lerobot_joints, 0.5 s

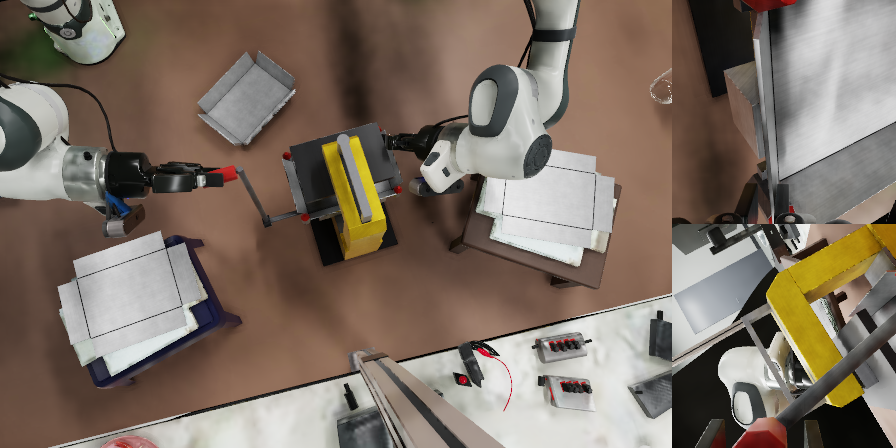R joints 0 10 13 -118 96 117 -11, 600 -184 369, 20 97 -16, -51 -3 -86, 45. L joints -18 38 -3 -83 -37 97 -3, 528 153 179, -51 -47 -72, 5 -85 53, 14. Camera 872 -43 1078, -20 5 -98, 23 97 0
{"right_j1.pos": -0.1, "right_j2.pos": 10.4, "right_j3.pos": 12.6, "right_j4.pos": -118.1, "right_j5.pos": 96.3, "right_j6.pos": 116.6, "right_j7.pos": -10.7, "right_grip.pos": 52, "left_j1.pos": -18.5, "left_j2.pos": 38.0, "left_j3.pos": -3.5, "left_j4.pos": -82.9, "left_j5.pos": -36.6, "left_j6.pos": 96.8, "left_j7.pos": -2.7, "left_grip.pos": 15}

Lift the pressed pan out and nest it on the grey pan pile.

{"right_j1.pos": 0.0, "right_j2.pos": 9.8, "right_j3.pos": 12.5, "right_j4.pos": -118.6, "right_j5.pos": 96.4, "right_j6.pos": 116.7, "right_j7.pos": -10.6, "right_grip.pos": 52, "left_j1.pos": -18.4, "left_j2.pos": 38.0, "left_j3.pos": -3.5, "left_j4.pos": -82.8, "left_j5.pos": -36.7, "left_j6.pos": 96.9, "left_j7.pos": -2.5, "left_grip.pos": 16}
